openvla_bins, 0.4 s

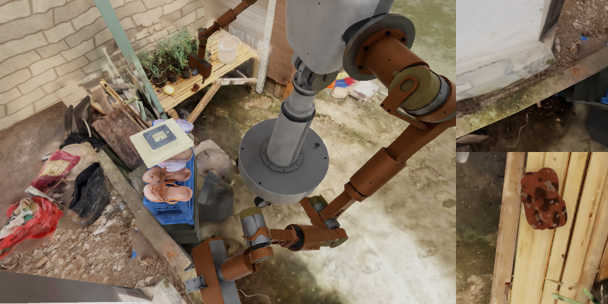R -198 -488 1670, -20 50 84, -76 -62 19, 84. L -89 350 653, -54 56 63, -29 -83 48, 83. Base. Camera 1300, 0 -50 -86

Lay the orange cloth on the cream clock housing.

117 132 149 146 112 71 254 128 128 128 128 128 128 255 128 128 128
